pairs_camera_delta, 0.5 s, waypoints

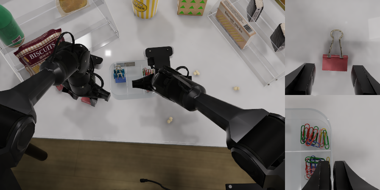R 49 -40 880, -3 -6 100, 100 -7 2, 2. L -170 10 877, -4 45 89, 93 34 -13, 41. Camera 850, 0 -36 -93

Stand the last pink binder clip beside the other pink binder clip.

R: position x=+0 y=+0 z=+0 rotation rx=+0.1 ry=+0.0 rz=-0.1 grip=-2 | L: position x=+4 y=-4 z=+17 rotation rx=+1.8 ry=+0.4 rz=-0.2 grip=-7
